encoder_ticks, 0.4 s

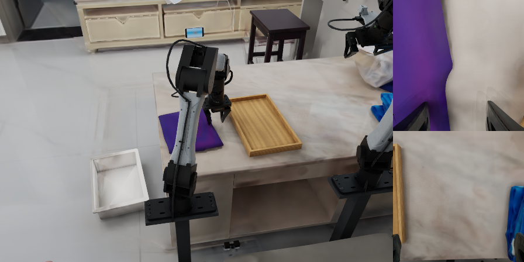R joints -13 77 99 -84 -6 -11, 275 -338 299, 48 0 -88, -1 -100 0, 98. L joints -26 123 93 -59 0 -32, 368 114 17, 1 0 -100, 10 -99 0, 50. Camera -625 332 789, 77 -11 -63, -15 -99 -1
1895,2925,3169,1096,1981,1922,98,1755,3447,3106,1373,2045,1688,50

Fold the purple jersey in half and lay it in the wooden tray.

1895,2925,3169,1096,1981,1922,98,1757,3447,3080,1376,2047,1688,44
